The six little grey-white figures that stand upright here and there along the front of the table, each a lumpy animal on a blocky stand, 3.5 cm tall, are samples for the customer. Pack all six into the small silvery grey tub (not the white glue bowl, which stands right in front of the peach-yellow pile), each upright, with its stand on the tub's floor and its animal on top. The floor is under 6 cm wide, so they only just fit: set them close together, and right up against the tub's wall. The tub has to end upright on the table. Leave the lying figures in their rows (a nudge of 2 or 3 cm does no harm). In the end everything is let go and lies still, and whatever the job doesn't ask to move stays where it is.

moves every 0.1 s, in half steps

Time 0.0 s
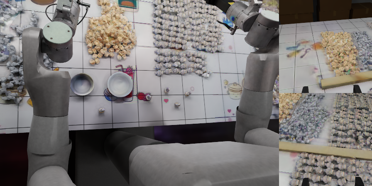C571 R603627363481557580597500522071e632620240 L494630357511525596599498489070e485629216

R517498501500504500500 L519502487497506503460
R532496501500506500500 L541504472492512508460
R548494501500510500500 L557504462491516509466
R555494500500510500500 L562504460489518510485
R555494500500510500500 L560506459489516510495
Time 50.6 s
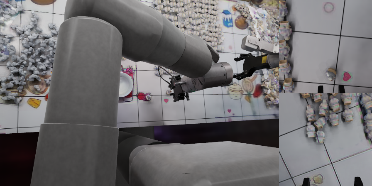C571 R651652304484599505528500596069e684550235 L584662279510599502518500402024e506565284

L512502503500506500500
L511500500500508500500
L511500500500508500500e515482500
L508500501e513482499
L500500509
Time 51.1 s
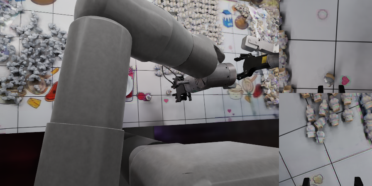C571 R651652304484599505528500596069e684550235 L586662278510599501513500401024e510563284

L498500505
L498500504
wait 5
L500516500
L501530503
L499534497
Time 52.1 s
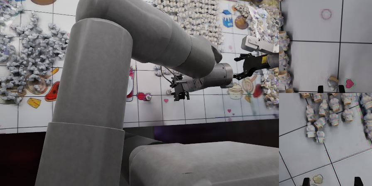C571 R651652304484599505528500596069e684550235 L586666280510599502513501401024e510565283

L500528496
L500518496
L499512497
L501506498500500500483
L501504498500500500483
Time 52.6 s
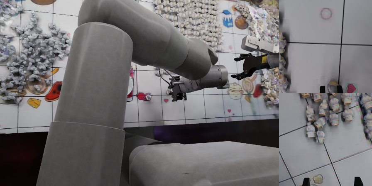C571 R651652304484599505528500596069e684550235 L586669279510599502513501401013e511567283

L501502498498500499489
hold
hold
hold
L498488499
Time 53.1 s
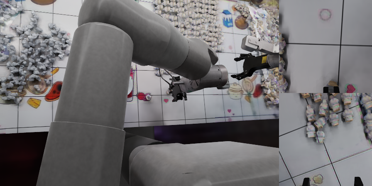C571 R651652304484599505528500596069e684550235 L586669279510599501513500401008e511566283

L498476499
L495460498
L491452496
L474458489503498499500
L460468482
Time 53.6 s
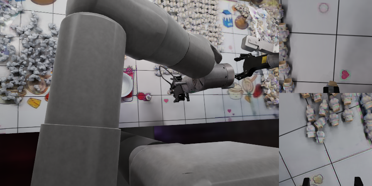C571 R651652304484599505528500596069e684550235 L582661277510599502514500401008e506561284

L443484475
L437494474500498500500
L443498477e459478499
L442498478e457478498
L435498480
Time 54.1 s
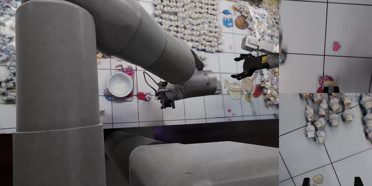C571 R651652304484599505528500596069e684550235 L568659271510599502515500401008e494557284

L429500477
L450498484
L448498488500498500500
L437498489
L425500486
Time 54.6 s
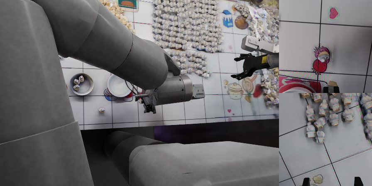C571 R651652304484599505528500596069e684550235 L552659267510599503516501401008e480554281

L450498489e460478487
L450498495498498499500e459476484
L436498502
L423500501499496502500
L448498499
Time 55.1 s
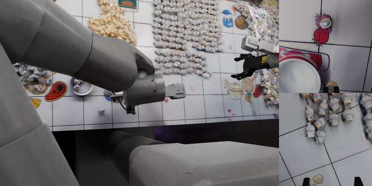C571 R651652304484599505528500596069e684550235 L537659266510599502517500402008e466550275

L450498504
L439498510
L424498512
L446498509500496500500e443502457
L449498512e444508453
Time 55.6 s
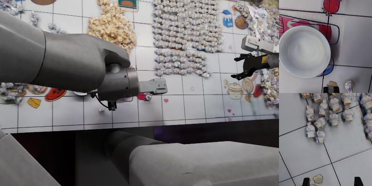C571 R651652304484599505528500596069e684550235 L523659269510599502518500402008e453548266

L441498513
L435498517
L444498519500496500500
L452498518e457514450
L460498517502496501500e460524452
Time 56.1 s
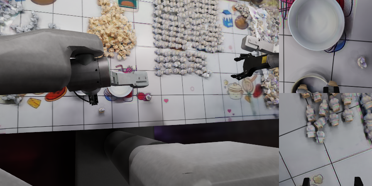C571 R651652304484599505528500596069e684550235 L510659272510599502518500402008e443547255

L474500508
L479500508
L479498508
L481498509500498500500e481518474
L483498508e481526474
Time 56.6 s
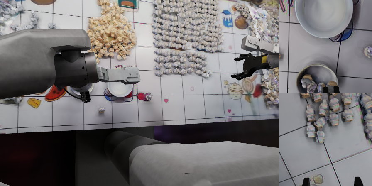C571 R651652304484599505528500596069e684550235 L504659274510599502520500402008e438549248

L489500506
L494500504
L491498505500498500500
L489498506e490514483
L490498507e491514485
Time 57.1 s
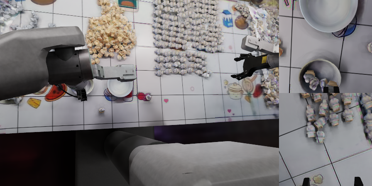C571 R651652304484599505528500596069e684550235 L502659275510599502521500402008e435552245

hold
hold
hold
L498514504
L497530503502504501500
L497534501499506502500
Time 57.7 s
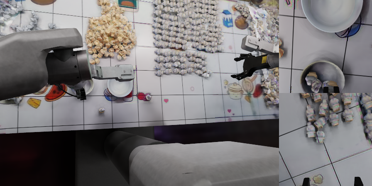C571 R651652304484599505528500596069e684550235 L501663276511599503520501402008e435554245

L500532496497506501500
L501526498e499526502
L499522497e497528497
L500516496
L497510497
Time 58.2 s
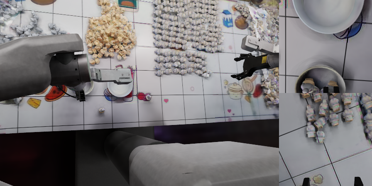C571 R651652304484599505528500596069e684550235 L501668276510599502518500402008e436558246

L496504498
L496504500
L496504500500500500505
L496504498500500500505
L496502498
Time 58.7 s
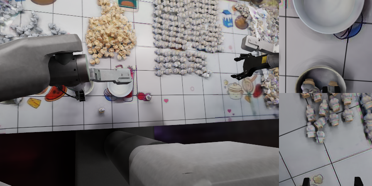C571 R651652304484599505528500596069e684550235 L501668276511599502518500402011e436558246

L496502498
L496502498
L496502498
L496490498
L496476498
L506466501502506501500e494496489
L513466501502512501500e498494495
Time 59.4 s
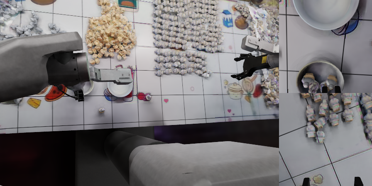C571 R651652304484599505528500596069e684550235 L500664275510600501515500401011e436557245

L530480500500516500513
L540492503502520501513
L559496500501522503508
L570498494499522502500
L550498496500516500500
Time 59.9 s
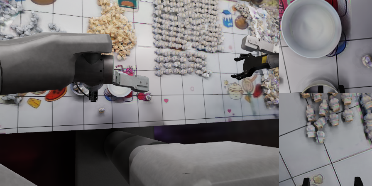C571 R651652304484599505528500596069e684550235 L512662275508600500499500400023e442557256

L547500497499512502500
L563500497500514504500
L571500497501516503500
L572500495499516502500
L575500494499516502500e574498559
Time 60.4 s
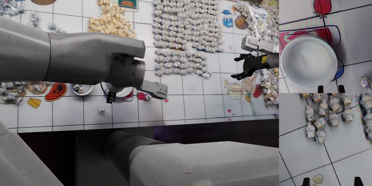C571 R651652304484599505528500596069e684550235 L527663274505600499488500401023e455561268

L570498496502516501500e574490555
L566498499503516503500
L571500499500516504500
L571500497499516502500
L570498494501516503500e586480534
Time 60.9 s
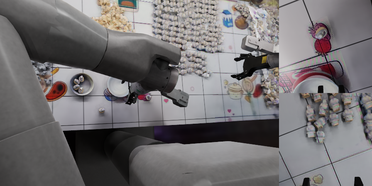C571 R651652304484599505528500596069e684550235 L542663274503600499476500403023e471561279

L567498493501516503500e592470530
L552498501504516502500
L540500503502514501500
L536500498501514503500
L533498499501512503500e558468508
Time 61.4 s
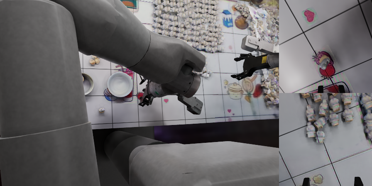C571 R651652304484599505528500596069e684550235 L556663272501600499463499407023e489556284

L526498501502510501500e549468504
L517498506504510502500
L515500500502510501500
L515500500502510501500
L515498500501510503500
